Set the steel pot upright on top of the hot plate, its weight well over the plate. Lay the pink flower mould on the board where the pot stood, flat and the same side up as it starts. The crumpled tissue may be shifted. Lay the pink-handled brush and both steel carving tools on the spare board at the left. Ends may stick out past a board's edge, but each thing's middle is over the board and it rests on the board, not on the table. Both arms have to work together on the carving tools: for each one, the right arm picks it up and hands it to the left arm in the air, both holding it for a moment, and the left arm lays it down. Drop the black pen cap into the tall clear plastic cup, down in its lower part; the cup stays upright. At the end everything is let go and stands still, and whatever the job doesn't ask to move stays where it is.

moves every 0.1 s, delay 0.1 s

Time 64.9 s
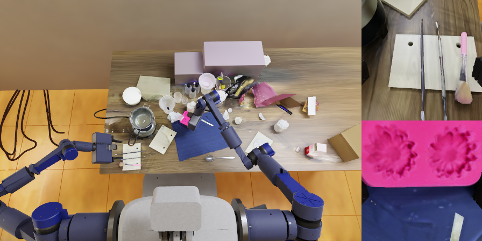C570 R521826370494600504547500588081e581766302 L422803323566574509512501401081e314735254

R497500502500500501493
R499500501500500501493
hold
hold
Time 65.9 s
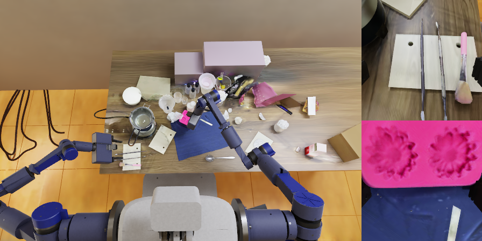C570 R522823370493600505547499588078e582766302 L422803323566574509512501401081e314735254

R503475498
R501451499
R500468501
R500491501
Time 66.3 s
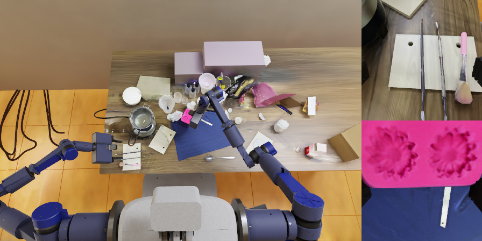C570 R523810370493600505547499588078e583765304 L422803323566574509512501401081e314735254

hold
hold
hold
R493501496e497499500
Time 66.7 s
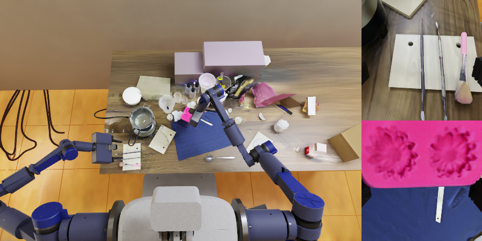C570 R523810370493600505547499588078e582764304 L422803323566574509512501401081e314735254

R474502486e491497501
R452504474e484494501
R439505463499500501500e479492501
R436506455e477491500
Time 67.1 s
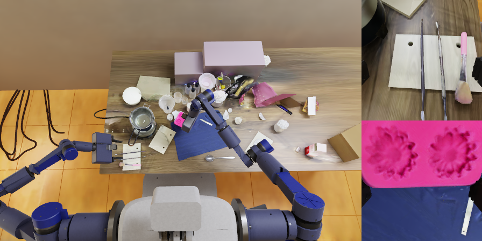C570 R506813358493600503549501587078e578763304 L422803323566574509512501401081e314735254

R441507453500501500500e477490500
R451507456e479490500
R465507464501500499500e483492500
R479504478e489494500
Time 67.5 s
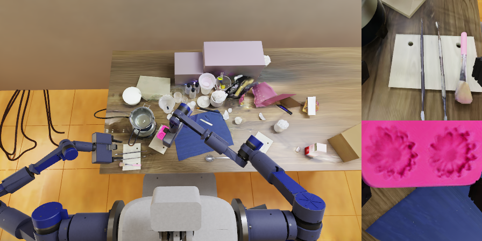C570 R485816340493600503551501586078e570760304 L422803323566574509512501401081e314735254

R492501492e495497500
hold
hold
hold
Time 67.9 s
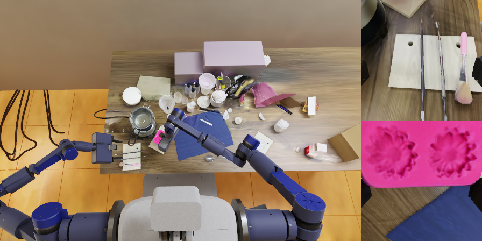C570 R483816337493600503550501587078e568759304 L422803323566574509512501401081e314735254

hold
R500506500500501499500
R500512500
R500513500
R500513500
R500510500
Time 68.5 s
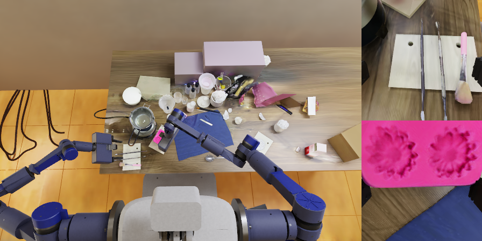C570 R483821338494600504551500586078e568759304 L422803323566574509512501401081e314735254

R500506499
R500503499499500500505
R500501500499500500505
hold
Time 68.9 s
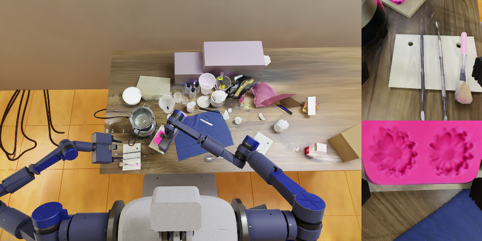C570 R483823338494600503551500586081e568760303 L422803323566574509512501401081e314735254

hold
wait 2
R503496498
R506491496
R505478498
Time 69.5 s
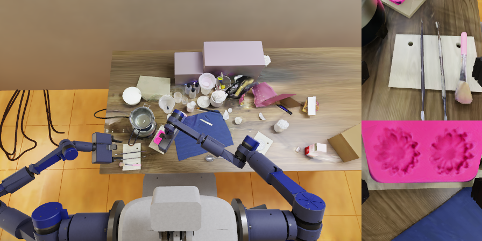C570 R483820337493600503551501586081e568759304 L422803323566574509512501401081e314735254

R502467500
R500464500
R499462500
R500478500
